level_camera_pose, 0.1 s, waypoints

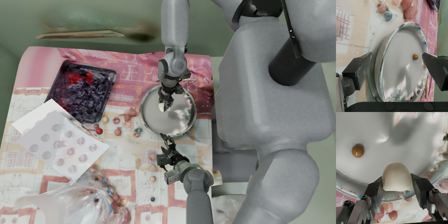R -26 963 316, -18 95 -27, 45 -17 -88, 44. L -30 944 138, -46 65 60, -5 -70 72, 76. Camera 1064, 0 96 29, 100 0 0
R494741329482595473545483412044 L493736284454565560495430572076

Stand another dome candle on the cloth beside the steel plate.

R488735314487597477505478403000 L498735296434531568501409542076
